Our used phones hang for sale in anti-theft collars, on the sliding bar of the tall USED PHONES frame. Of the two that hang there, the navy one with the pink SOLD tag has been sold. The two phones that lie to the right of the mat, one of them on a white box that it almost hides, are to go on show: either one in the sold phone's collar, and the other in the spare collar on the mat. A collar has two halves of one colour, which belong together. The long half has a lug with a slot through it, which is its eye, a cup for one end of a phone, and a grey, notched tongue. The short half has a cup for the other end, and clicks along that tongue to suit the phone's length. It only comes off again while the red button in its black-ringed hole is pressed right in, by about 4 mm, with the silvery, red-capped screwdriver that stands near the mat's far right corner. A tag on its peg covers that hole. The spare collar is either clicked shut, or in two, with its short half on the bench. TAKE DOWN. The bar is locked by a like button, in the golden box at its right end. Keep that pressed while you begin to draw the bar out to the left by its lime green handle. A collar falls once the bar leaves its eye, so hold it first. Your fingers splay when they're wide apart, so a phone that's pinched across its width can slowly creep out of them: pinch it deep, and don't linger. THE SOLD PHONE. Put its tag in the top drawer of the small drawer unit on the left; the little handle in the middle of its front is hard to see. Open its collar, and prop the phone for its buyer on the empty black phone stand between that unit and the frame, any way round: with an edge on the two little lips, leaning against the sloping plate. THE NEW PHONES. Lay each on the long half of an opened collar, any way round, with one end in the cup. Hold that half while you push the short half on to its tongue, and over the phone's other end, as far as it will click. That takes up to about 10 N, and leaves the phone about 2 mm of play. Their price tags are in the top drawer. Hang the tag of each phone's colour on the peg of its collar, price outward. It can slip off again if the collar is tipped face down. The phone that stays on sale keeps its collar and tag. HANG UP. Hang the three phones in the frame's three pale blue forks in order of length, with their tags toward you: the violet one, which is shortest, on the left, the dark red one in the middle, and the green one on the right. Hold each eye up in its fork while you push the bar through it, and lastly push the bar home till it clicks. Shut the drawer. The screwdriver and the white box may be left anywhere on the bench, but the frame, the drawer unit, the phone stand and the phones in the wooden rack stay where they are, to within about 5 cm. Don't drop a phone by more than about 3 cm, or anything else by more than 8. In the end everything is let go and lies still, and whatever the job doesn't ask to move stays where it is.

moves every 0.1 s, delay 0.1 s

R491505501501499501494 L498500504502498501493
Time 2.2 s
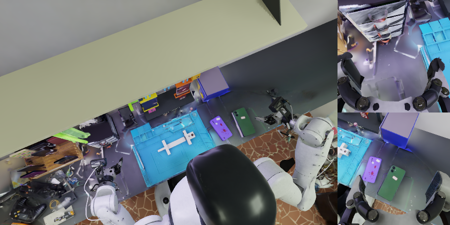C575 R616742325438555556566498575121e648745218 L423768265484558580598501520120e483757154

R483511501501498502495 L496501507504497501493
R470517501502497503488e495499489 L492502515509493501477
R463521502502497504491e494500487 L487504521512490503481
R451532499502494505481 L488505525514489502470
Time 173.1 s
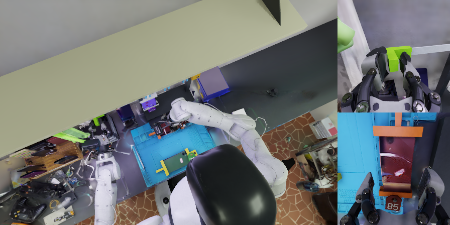C575 R497796310471594481453503588089e592744296 L418720303477472593597499523022e435738164

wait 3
R498506500
R495512500500502500500
R494520498
R495526497e500495504
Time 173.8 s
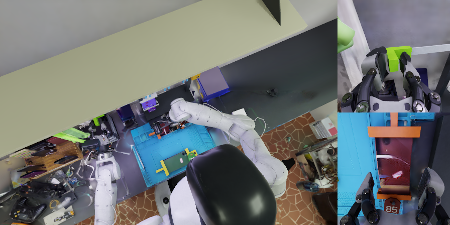C575 R496799311470594483455502589089e591744295 L418720303477472593597499523022e435738164

R499524497e502491508
R503518502
R502509502
R501503500
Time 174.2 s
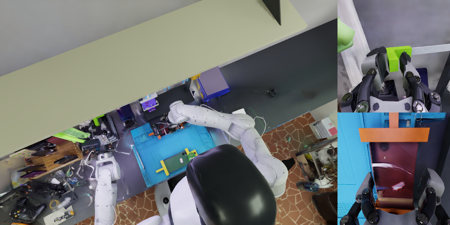C575 R495807310470594482455503589089e591742297 L418720303477472593597499523022e435738164

R500501499500500500472e502493506
R500501499500501500472e502493506
R501500501501500500481
R501500500500500500481
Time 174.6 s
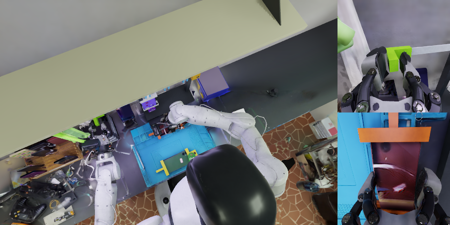C575 R495807310470594483456503590080e591741297 L418720303477472593597499523022e435738164

R501501500499500500481
R500501500
hold
R500494500
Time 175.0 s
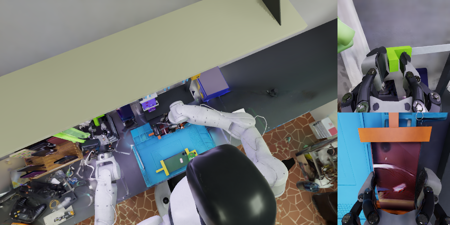C575 R495807310470594482455503589080e592741298 L418720303477472593597499523022e435738164

R500488500
R499473500
R497460500e503477515
R495463502e502474516
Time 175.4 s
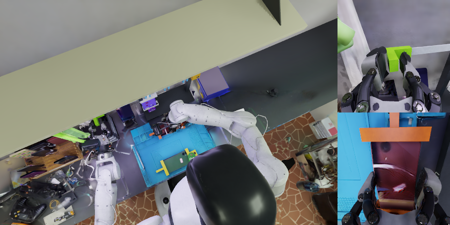C575 R496801309472594481456505590080e592739299 L418720303477472593597499523022e435738164

R498474504
R499487501
R498494500
R498497499
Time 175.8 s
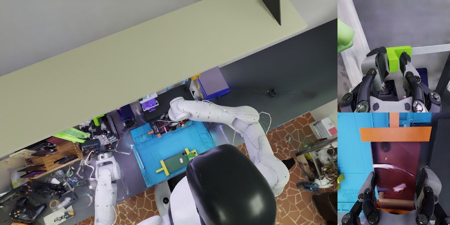C575 R496793310471594482456503590080e593733303 L418720303477472593597499523022e435738164

R498497499
R498497499
R498497499
R498498500
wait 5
R500497501501503504490
R501495501502506507490
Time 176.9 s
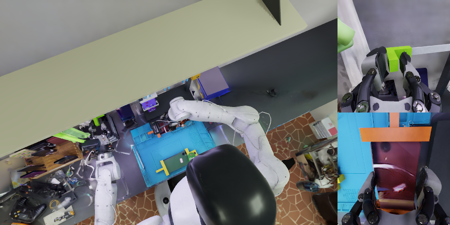C575 R495792310469594483456502590080e594733303 L418720303477472593597499523022e435738164

R504494501502508511490
R504492501502510514490e536501498
R506488502503514519490e546504492
R508486503504516523490
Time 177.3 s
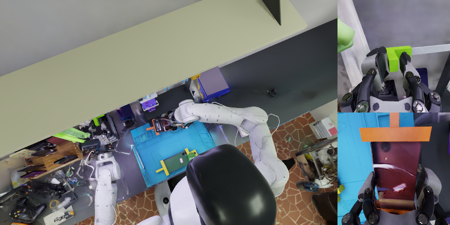C575 R494786313446584495474489596080e608735300 L418720303477472593597499523022e435738164

R509486501503517524490
R509486501503518524490
R508485500504518525490
R508486499504517525490
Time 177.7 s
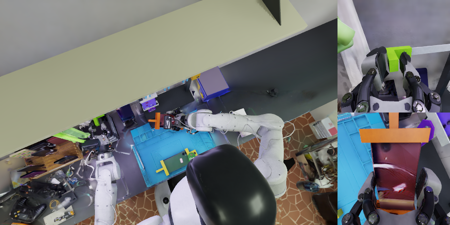C575 R496777316423562515503480598080e624738293 L418720303477472593597499523022e435738164

R508487498503517524490
R508487499502517524490e518520467
R507488499503516523490e510523468
R507489499502516522490
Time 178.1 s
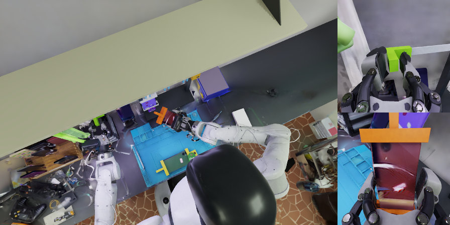C575 R499768319413528540535480591080e633744282 L418720303477472593597499523022e435738164

R505492498502512517490
R503495500502510514490
R502495503502510512490
R502495504502510511490
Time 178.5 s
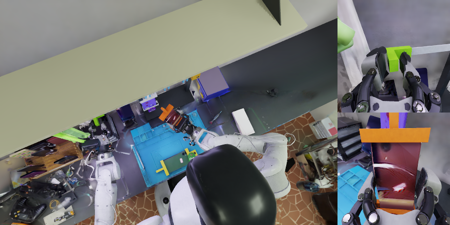C575 R502763321418505556556488582080e632752273 L418720303477472593597499523022e435738164

R501495506503510510490
R500496508504510510490
R499496510505510509490e481521476
R499497513505511508490e478521475
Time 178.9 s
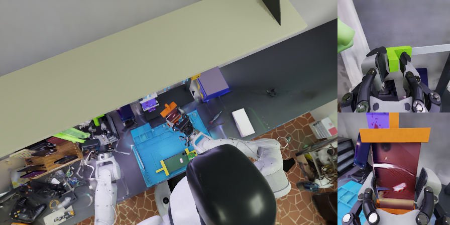C575 R503760325427489568569493573080e626758267 L418720303477472593597499523022e435738164

R499499517506512508490
R498500521507513507490
R495500529509516507490
R492498536510518508490e442516479
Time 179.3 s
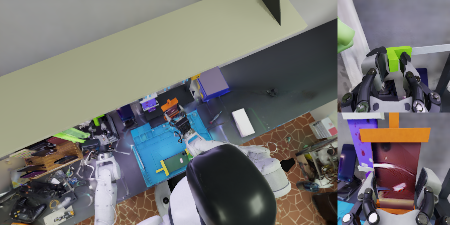C575 R504759333443474578581495558080e614765260 L418720303477472593597499523022e435738164

R489499535507511505490e450510485
R489503532502506502490
R492502525
R491497518
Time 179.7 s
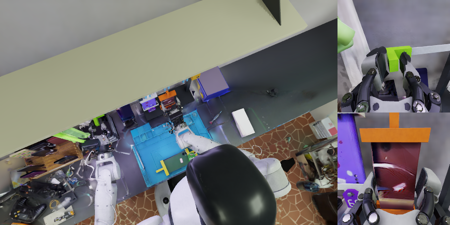C575 R500759346456465583589496545080e597769257 L418720303477472593597499523022e435738164

R495498508
R498498502e496501496
R499498498e498502494
hold
